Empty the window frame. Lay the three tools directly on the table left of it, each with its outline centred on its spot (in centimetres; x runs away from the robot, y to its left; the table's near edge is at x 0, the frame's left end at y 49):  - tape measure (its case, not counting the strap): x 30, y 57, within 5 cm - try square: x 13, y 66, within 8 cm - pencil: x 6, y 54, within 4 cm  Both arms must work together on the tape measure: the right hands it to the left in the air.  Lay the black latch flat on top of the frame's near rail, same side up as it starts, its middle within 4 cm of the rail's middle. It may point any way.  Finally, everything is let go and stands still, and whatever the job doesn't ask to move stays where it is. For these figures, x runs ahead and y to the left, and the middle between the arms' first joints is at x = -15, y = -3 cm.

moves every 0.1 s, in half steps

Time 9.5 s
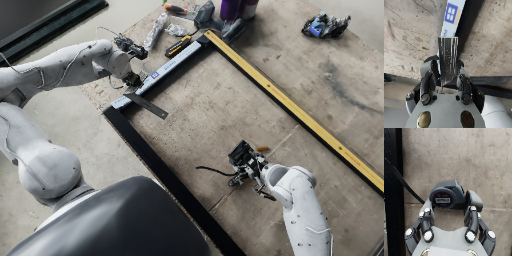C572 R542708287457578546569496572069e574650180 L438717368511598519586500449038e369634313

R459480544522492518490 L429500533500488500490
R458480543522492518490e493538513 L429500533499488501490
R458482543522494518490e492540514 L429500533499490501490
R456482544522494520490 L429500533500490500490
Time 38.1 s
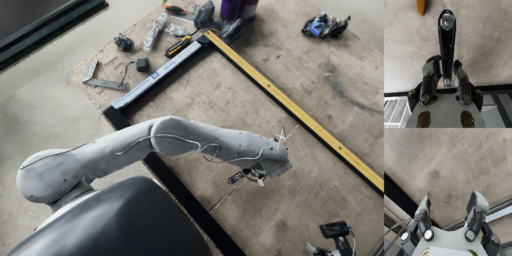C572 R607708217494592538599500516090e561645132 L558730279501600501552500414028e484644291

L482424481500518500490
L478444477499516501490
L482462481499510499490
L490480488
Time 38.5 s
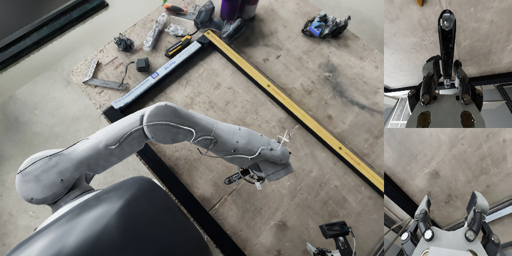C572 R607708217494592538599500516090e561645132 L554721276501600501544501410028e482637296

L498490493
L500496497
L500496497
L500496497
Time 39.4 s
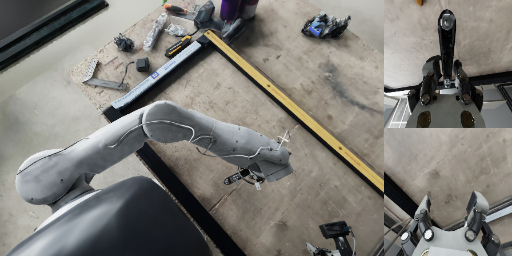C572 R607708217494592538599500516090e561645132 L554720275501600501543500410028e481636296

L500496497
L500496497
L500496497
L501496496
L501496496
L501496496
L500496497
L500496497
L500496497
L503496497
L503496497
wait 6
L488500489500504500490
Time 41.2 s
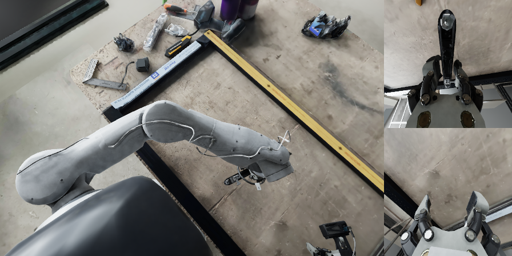C572 R607708217494592538599500516090e561645132 L554720275501600500543500410028e481636297

L477498481500508500490
L463498469500522500490
L456498465500532500490
L453500462500538500490
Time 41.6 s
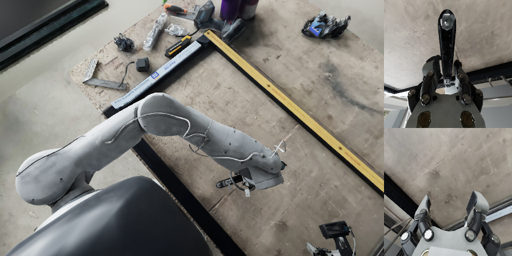C572 R607708217494592538599500516090e561645132 L547720268501600500527499404028e479634301

L455500464500538500490
L455500464503538500490
L453500465503538500490
L452500464500538500490
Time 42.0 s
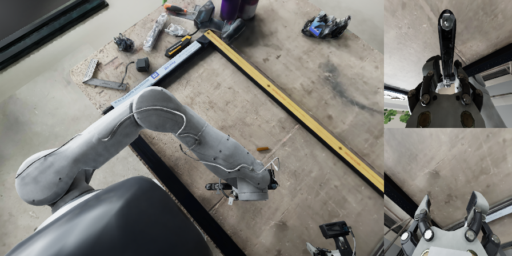C572 R607708217494592538599500516090e561645132 L538719260501600500500500400028e477630303

L453500465500536500490
L453500465501536499490
L453502465501538499490
L450504465501538501490
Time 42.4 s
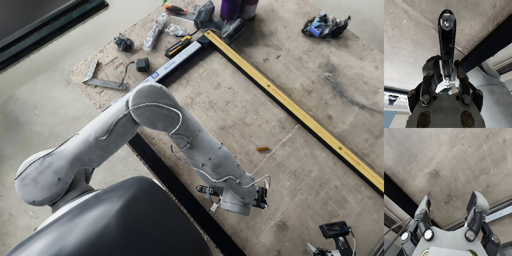C572 R607708217494592538599500516090e561645132 L530719253501600499477499403028e475628304

L453504465501538501490
L453504465501538499490
L452506464501538499490
L452510464501538501490
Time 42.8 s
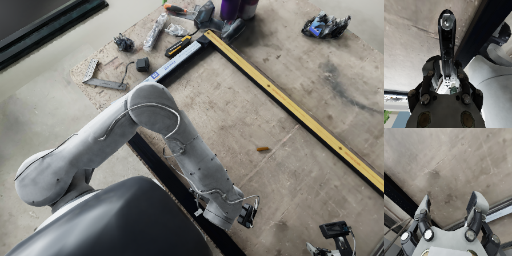C572 R607708217494592538599500516090e561645132 L519720245501600499449500414028e476626303

L453512462501538501490
L455520464500538500490
L456524468500536500490
L471518481500522500490
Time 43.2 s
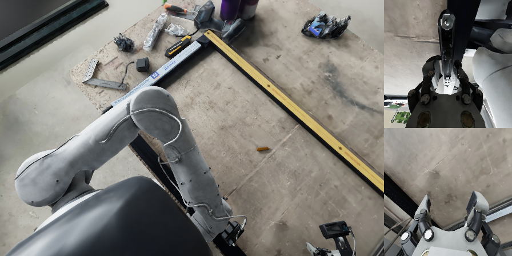C572 R607708217494592538599500516090e561645132 L511723238501600499430500429028e477626301

L481522488500510500490
L488530492500506500490
L484532491
L487526493500504500490
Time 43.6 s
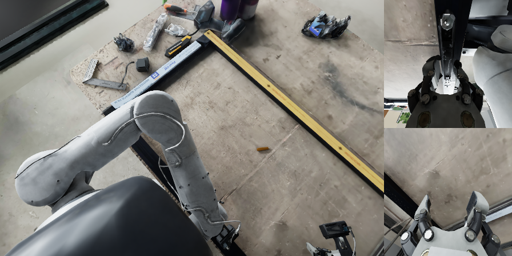C572 R607708217494592538599500516090e561645132 L509727236501600499427500431028e479628300

L491518495e501522501
L494516497e502524504
L496514499
L499514501
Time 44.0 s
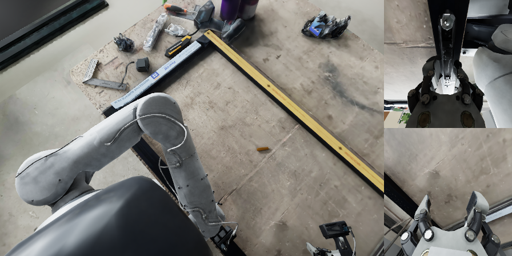C572 R607708217494592538599500516090e561645132 L508730236501600499426500433028e479631300

L500516503
L501516501
L500514500
L499510501
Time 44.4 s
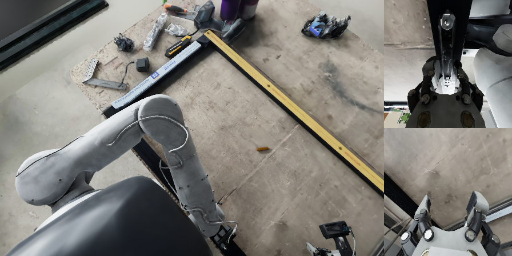C572 R607708217494592538599500516090e561645132 L508733236501600499426500432028e479632300

L499506501
hold
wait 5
L500500500500502500515
L500500500500502500515
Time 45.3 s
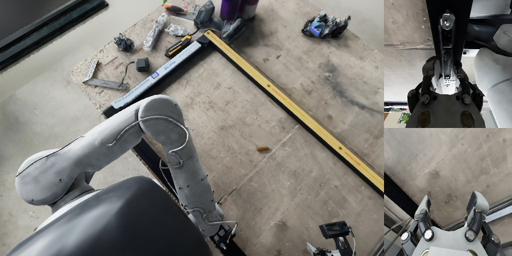C572 R607708217494592538599500516090e561645132 L508733236501600499426500433034e479633300

L500500500500500500513
hold
hold
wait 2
L500472500
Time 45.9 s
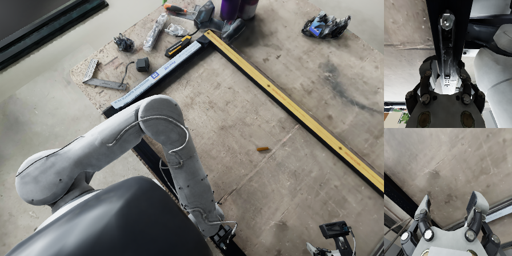C572 R607708217494592538599500516090e561645132 L508732236501600499426500433042e479632300

L501444501
L522426518500496497500
L538424535498492496500
L550446546498484493500
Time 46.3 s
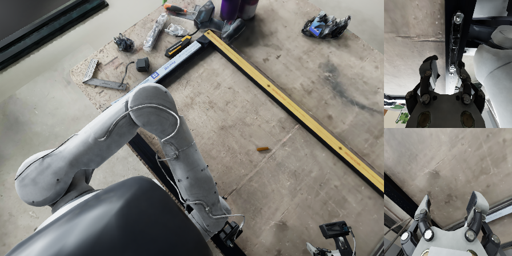C572 R607708217494592538599500516090e561645132 L511721239501600499428500431042e476626303

L554466547497480492500
L553482549495480493500
L554486550497480492500
L553492549498478493500
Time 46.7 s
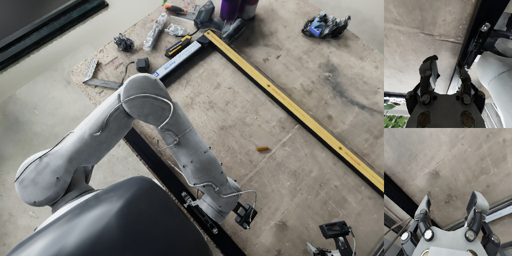C572 R607708217494592538599500516090e561645132 L523716250508600498440503420042e472625308

L552496550497478494500
L553500552495480493500e488520519
L552502553497480492500e489524517
L552502550495480493500
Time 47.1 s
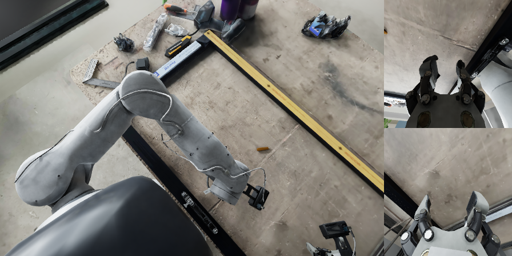C572 R607708217494592538599500516090e561645132 L534716261514599497452504412042e469628311

L553502549495478493500
L554500550497478492500
L554500550497480492500
L553502552497480492500
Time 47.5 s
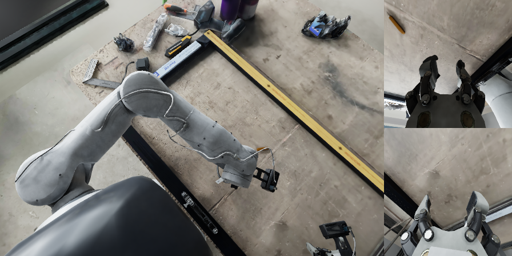C572 R607708217494592538599500516090e561645132 L545716271520598497465504406042e469631312

L553502552495480493500
L553502552497480494500e503530500
L554502550497478492500e506532497
L551506545495478493500
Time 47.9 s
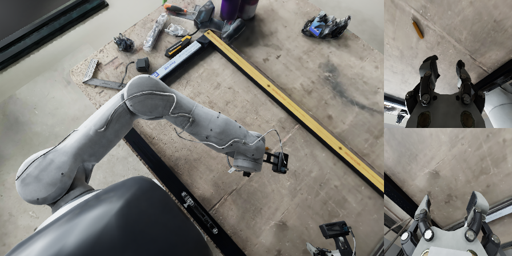C572 R607708217494592538599500516090e561645132 L555717282525597499480504402042e470635311

L553506549495480493500
L554508547497480492500
L553512549497480492500
L550518546495480493500
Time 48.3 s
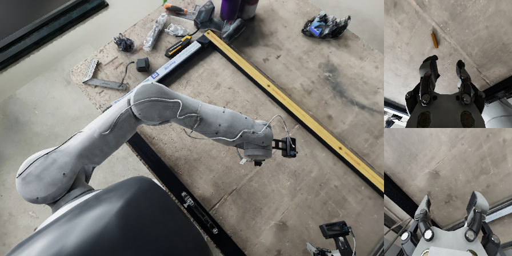C572 R607708217494592538599500516090e561645132 L565719290530595501492503400042e472639309

L546520545495480493500
L528516526497488497500e512530484
L522518518497490497500e509528484
L520522513496490496500
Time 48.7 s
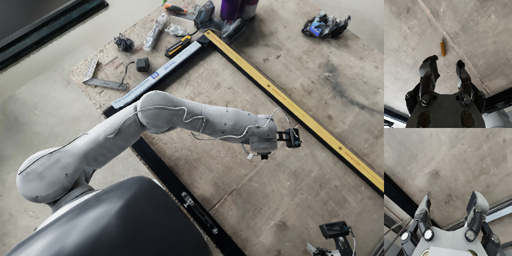C572 R607708217494592538599500516090e561645132 L572723298533594502503501400042e476644305

L519524518497492497500
L515520514499494499500
L512512508
L506512505
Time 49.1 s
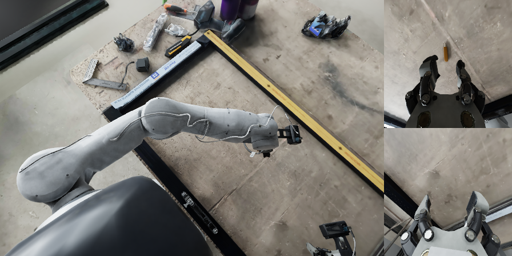C572 R607708217494592538599500516090e561645132 L575726300534594503507500400042e477647302

L506512505500498500500
L503514506
L504512504
L504514504
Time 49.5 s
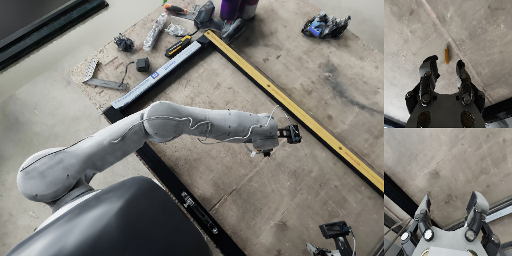C572 R607708217494592538599500516090e561645132 L576728301534594503508500400042e478649300

L504512504
L502510504
L500504503
hold
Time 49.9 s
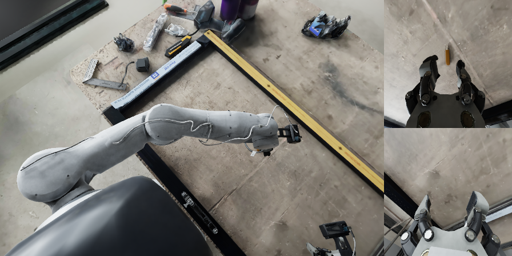C572 R607708217494592538599500516090e561645132 L577730302534594503508500400042e479650298

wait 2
L504512501
L510522504
L510536504
L507544504
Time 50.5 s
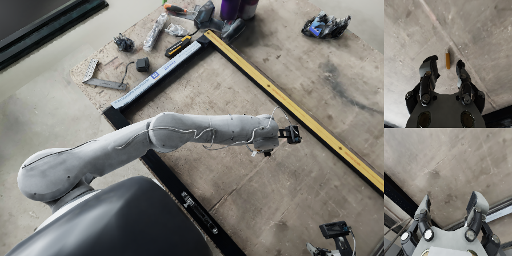C572 R607708217494592538599500516090e561645132 L579734302535594503507500400042e482653292

L500542503
L499536501e506524473
L500526503
L501522496e503514479
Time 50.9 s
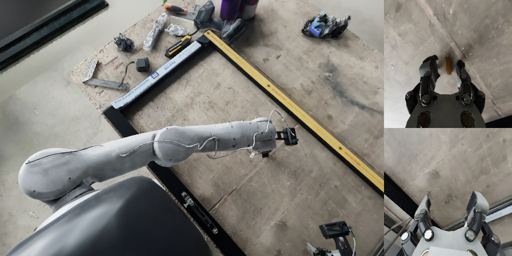C572 R607708217494592538599500516090e561645132 L579741303534594503507501400042e484657284

L500512500499498499460e499506499
L497506500499498499460e495502517
L494506500499498501472e492500523
L494504500499500501489
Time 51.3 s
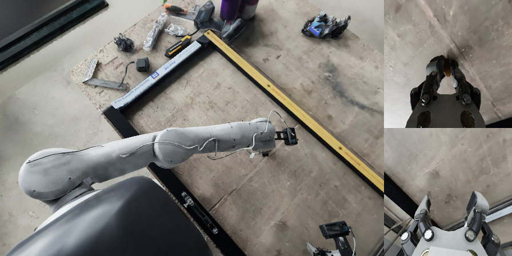C572 R607708217494592538599500516090e561645132 L579741302536593503508500400013e484658284

L494504500499500501489e496500507
L494504500499500501489
L496488502
L496472502
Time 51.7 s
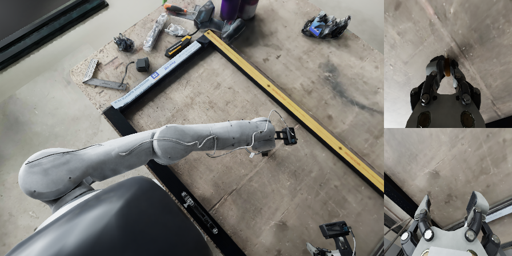C572 R607708217494592538599500516090e561645132 L579740303535594503508500400013e483656287

L499444501
L497426497500500500490
L489418500499498499490
L479420502
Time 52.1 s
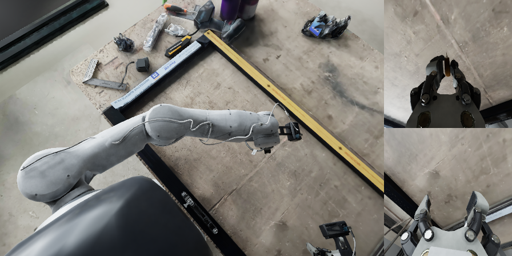C572 R607708217494592538599500516090e561645132 L576727304534594504510500400013e479649299

L475440507
L478460504
L487482499
L497492497
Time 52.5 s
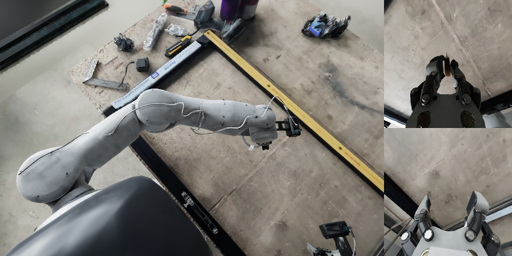C572 R607708217494592538599500516090e561645132 L573720305535594503509500400013e474645307

L500496497
L500496497
L500498497
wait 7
L471498508500498500490
L443498518
L455498516
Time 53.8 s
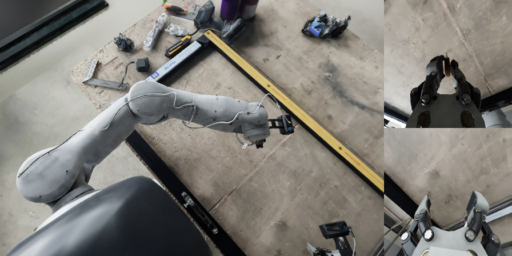C572 R607708217494592538599500516090e561645132 L566720307535594503511499401013e468644313

L455498513500498500490
L443498518
L432498527501496499490
L432498524500496497490
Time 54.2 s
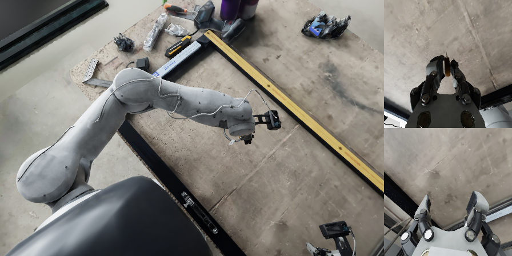C572 R607708217494592538599500516090e561645132 L556719310535594504513499401013e459643321

L430500523500496500490
L432500524500494500490e433510534
L431498521500494500490e432512530
L430500520
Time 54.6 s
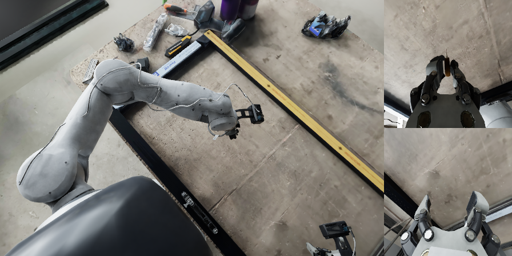C572 R607708217494592538599500516090e561645132 L542719315535594505517499402013e445644328

L433500520499496499490
L433498522499494499490
L430498523499494499490
L433498522500494500490
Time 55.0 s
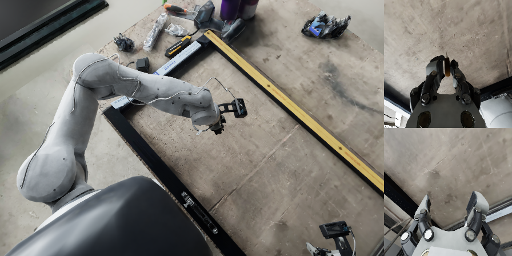C572 R607708217494592538599500516090e561645132 L527718320535593505521497402013e429643332

L431500521500494500490
L430500523500496500490
L432502524500494500490e426508500
L432502524499494499490e426508497
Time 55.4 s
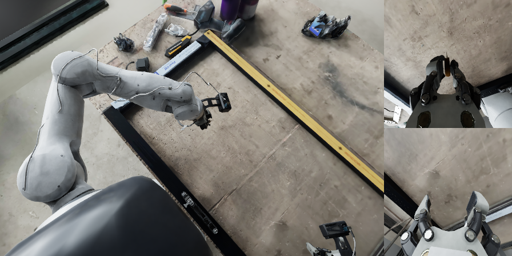C572 R607708217494592538599500516090e561645132 L513718325535593506525497403013e415643333

L430500520497494500490
L431498521
L433498520499496499490
L430500523499494499490
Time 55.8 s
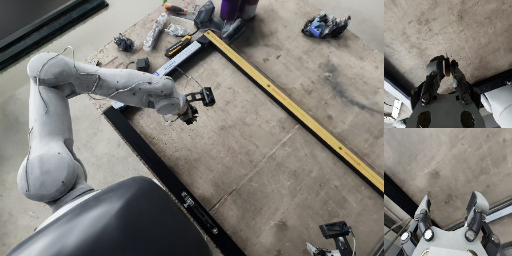C572 R607708217494592538599500516090e561645132 L499717329536593506528496404013e400641331

L430502523500494500490
L431502521499494501490
L430502523499494501490
L430502523499494499490
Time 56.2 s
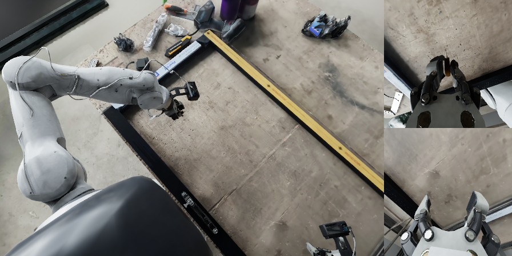C572 R607708217494592538599500516090e561645132 L486717334535593507532495405013e387639326

L429502521499494499490
L429502521499492501490
L430500523499492501490
L431500521
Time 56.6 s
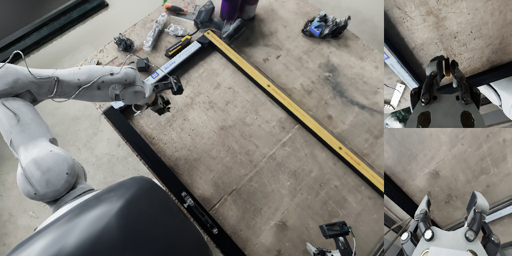C572 R607708217494592538599500516090e561645132 L473716338535593508536494407013e376637319

L430502523499494499490
L430502523499492499490
L427502523499492501490
L429502521499494501490
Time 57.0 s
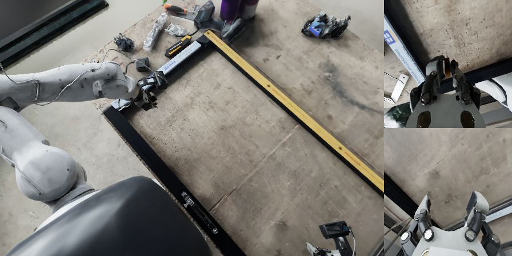C572 R607708217494592538599500516090e561645132 L458716343535593508539493408013e366634310

L430502523500494500490
L429502527500492500490e470472459
L427502526499492501490e476468461
L426500527499494501490
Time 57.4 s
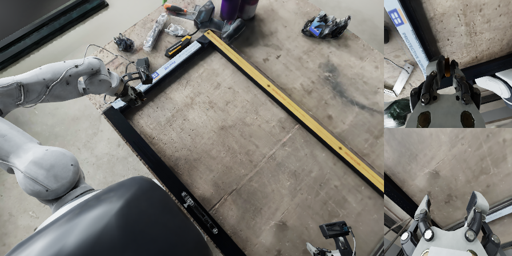C572 R607708217494592538599500516090e561645132 L444716347535593509543492410013e360630302

L427500526500494500490
L429500527500492500490
L426502524497492500490
L427502526497492500490
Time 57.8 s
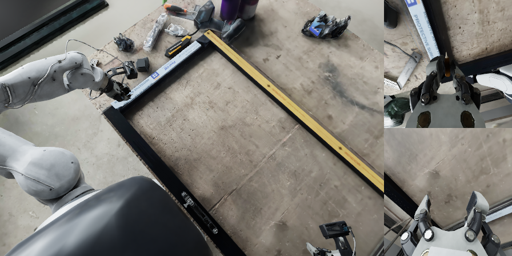C572 R607708217494592538599500516090e561645132 L430715352535593509546491412013e356627295

L427502526500492500490
L429506524500492500490
L426510524499492501490
L426518524499492501490
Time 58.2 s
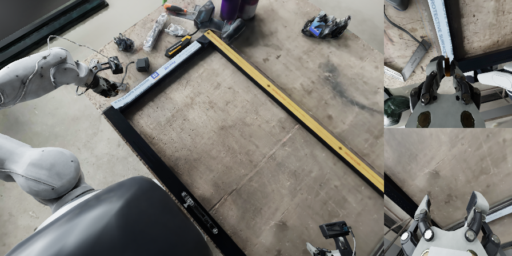C572 R607708217494592538599500516090e561645132 L417716357535593510550491414013e354625291

L429524524499494501490
L431534521499494501490e504488504
L436542520499492501490e506490511
L447556511497494503490
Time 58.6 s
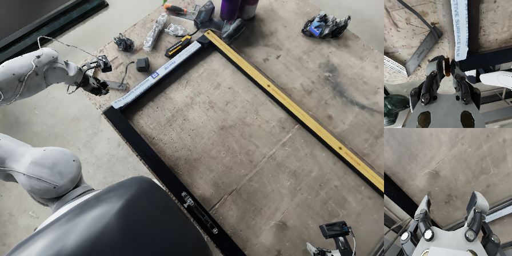C572 R607708217494592538599500516090e561645132 L406721361535593511553490416013e355623291

L462562509
L478544504
L486538501
L494538500
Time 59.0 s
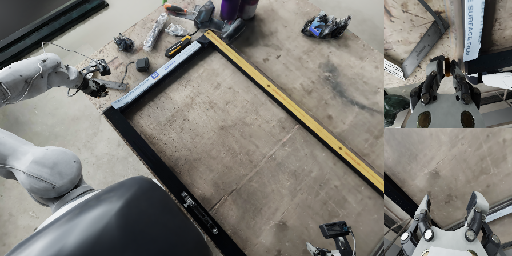C572 R607708217494592538599500516090e561645132 L401731362535593511554490416012e356625295

L494540497
L493532499500498500490
L493522499
L496518499
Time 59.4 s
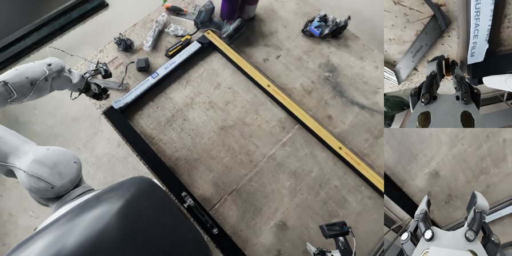C572 R607708217494592538599500516090e561645132 L401736362535593512555490417012e357627297

L497518500
L496518499
L494516500
L496516499
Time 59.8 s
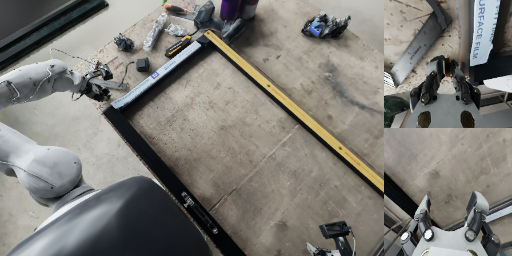C572 R607708217494592538599500516090e561645132 L401739362535593512555490417012e358628299

L496516499
L496514499
L497508500
L497504500
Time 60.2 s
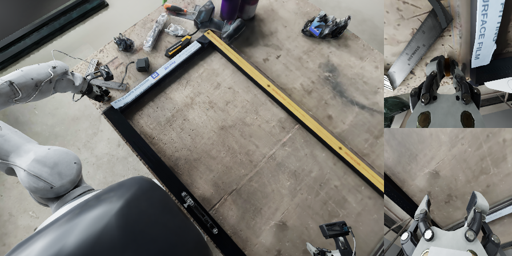C572 R607708217494592538599500516090e561645132 L401741362535593512555490417012e358628300

L497504500
L497504500
L496504499
L496504499
L496504499
L496504499
L496504499
L496504499499500501518
L496504499499500501518
L496504499499500501514
L493506499
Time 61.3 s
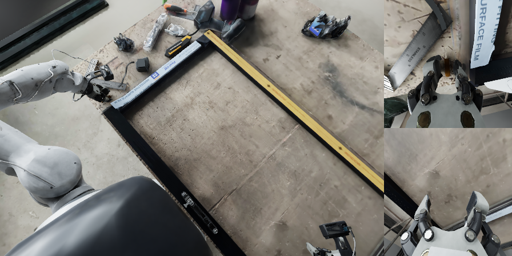C572 R607708217494592538599500516090e561645132 L401740362536593511554489417027e358628299

L491506498
L491506498
L491506498
L491480498
L491456498
L501418501
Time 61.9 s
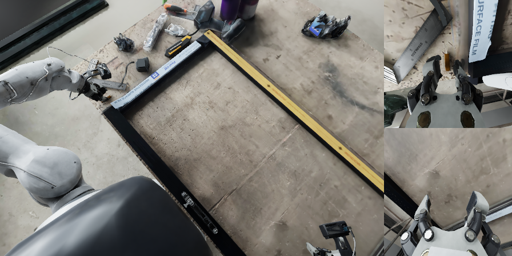C572 R607708217494592538599500516090e561645132 L399735361534594510555489417028e357626296

L504396504
L499386504
L494386503
L493406502
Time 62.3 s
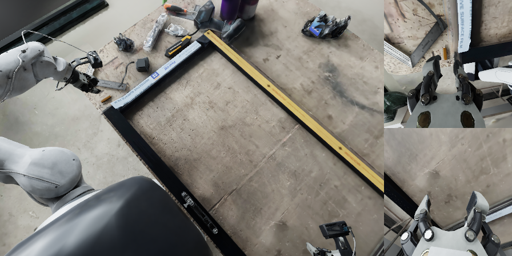C572 R607708217494592538599500516090e561645132 L398714361535593510555489417028e354621287

L493426502e499470475
L497462500e502478489
L497488500
hold
